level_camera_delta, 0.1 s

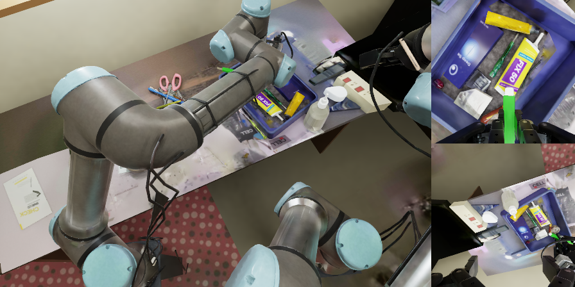R 368 524 424, -3 88 48, -100 2 -9, 87. L 109 827 621, 4 100 3, -31 4 -95, 17. Camera 957, -2 92 39, 100 2 0

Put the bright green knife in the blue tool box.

L605511510505553500483
